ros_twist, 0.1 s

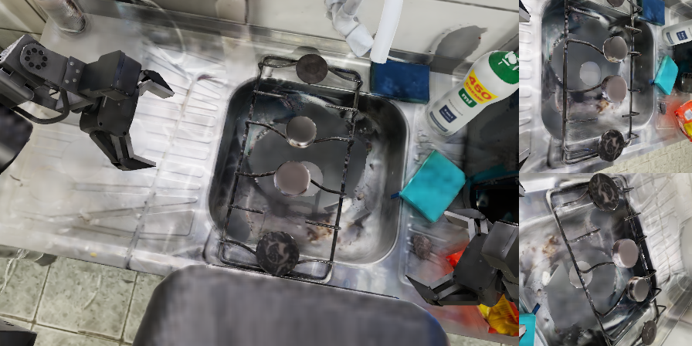R 240 -216 254, 30 64 -71, 91 -42 0, 106. L 331 199 296, 0 -67 -75, -100 0 0, 107. Camera 154 22 881, 23 4 -97, 18 -98 0

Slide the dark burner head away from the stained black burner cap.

finished: true
